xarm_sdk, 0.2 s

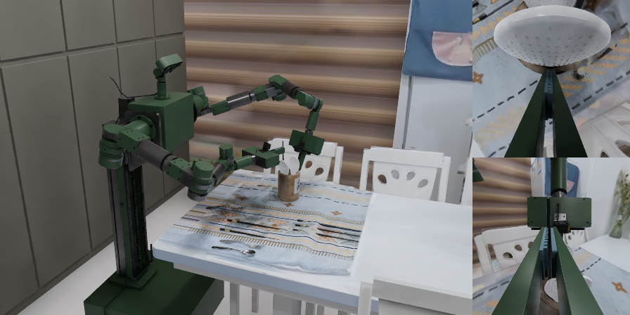R 495 106 216, 53 85 4, 84 -53 2, 3. L 562 162 129, -18 -30 -94, -85 53 -1, 0. Camera 951 -1674 851, -33 88 -34, 94 35 0
right.set_servo_cartesian([495.3, 106.3, 216.0, 33.1, -87.6, -155.4])
right.set_gripper_position(34)
left.set_servo_cartesian([561.7, 161.6, 128.7, -179.4, -20.6, -122.2])
left.set_gripper_position(0)

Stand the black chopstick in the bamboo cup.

right.set_servo_cartesian([494.3, 105.2, 212.8, 31.1, -87.8, -153.8])
right.set_gripper_position(0)
left.set_servo_cartesian([561.9, 161.7, 128.8, -179.4, -20.6, -122.3])
